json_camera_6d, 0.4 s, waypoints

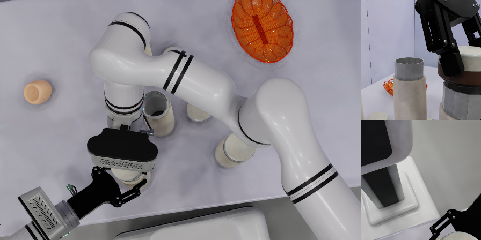R -97 82 959, -6 56 83, -99 -13 1, 60. L -98 100 1043, 77 -53 35, 60 79 -14, 61. Camera 1214, 0 -16 -99
{"right": {"position": [-0.097, 0.082, 0.959], "rotation": [-0.110, 0.818, -0.564, -0.992, -0.127, 0.009], "gripper": 0.060}, "left": {"position": [-0.098, 0.100, 1.043], "rotation": [0.201, -0.321, -0.925, 0.602, 0.786, -0.142], "gripper": 0.061}}

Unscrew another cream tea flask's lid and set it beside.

{"right": {"position": [-0.036, 0.065, 0.950], "rotation": [-0.224, 0.799, -0.558, -0.968, -0.248, 0.032], "gripper": 0.053}, "left": {"position": [-0.098, 0.099, 1.043], "rotation": [0.200, -0.320, -0.926, 0.602, 0.786, -0.141], "gripper": 0.064}}
